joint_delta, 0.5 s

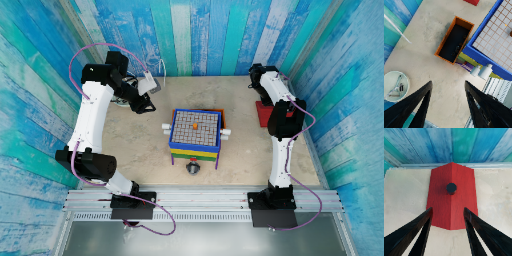R joints 5 135 124 -78 42 94, 471 -378 120, 6 -66 -75, -100 -3 -5, 51. L joints -6 94 110 -87 24 52, 322 206 294, 25 -43 -86, -88 -48 -1, 59. Camera -108 22 852, 49 3 -87, 1 -100 -2

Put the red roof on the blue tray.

R486520476516529501501 L500500500500500500499
